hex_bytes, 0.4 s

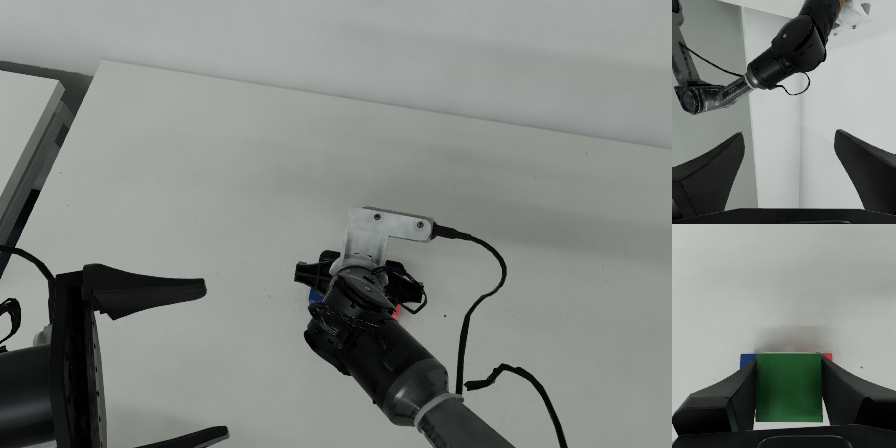R 29 654 224, 9 87 49, 98 1 -19, 48. L -92 358 62, 96 14 24, -24 0 97, 87. Camera 750, 0 91 41, 100 0 0

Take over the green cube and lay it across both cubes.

7F37FD821800800800EF5800800800800800800012
